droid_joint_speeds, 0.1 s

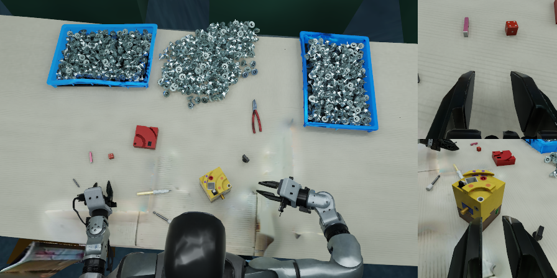R joints -38 -90 62 1 71 -36 57, 237 -152 150, 24 91 -34, 97 -25 0, 17. L joints 21 43 11 -8 -48 2 3, 233 335 24, 88 19 -43, 21 -98 0, 34. Camera 42 -8 1158, 31 1 -95, 7 -100 1

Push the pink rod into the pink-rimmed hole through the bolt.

[0.00, 0.00, 0.00, 0.00, 0.00, 0.00, 0.00, 0.80, -0.09, 0.04, -0.01, 0.09, -0.02, 0.04, -0.01, 0.58]
